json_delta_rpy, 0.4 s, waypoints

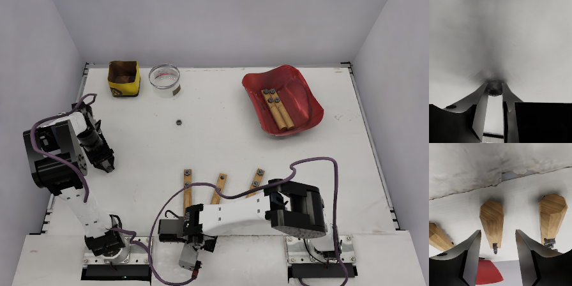R 96 36 40, 25 -5 -97, 29 96 2, 45. L 282 386 14, 1 -1 -100, 52 -85 1, 19. Camera -164 18 978, 49 0 -87, -1 -100 0

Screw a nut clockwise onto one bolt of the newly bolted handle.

{"right": {"position": {"x": 0.1, "y": -6.5, "z": -18.9}, "rotation": {"roll": -1.9, "pitch": 0.5, "yaw": -0.6}, "grip": 0.50}, "left": {"position": {"x": -4.8, "y": 0.1, "z": -2.0}, "rotation": {"roll": 0.5, "pitch": 1.0, "yaw": 0.0}, "grip": 0.00}}
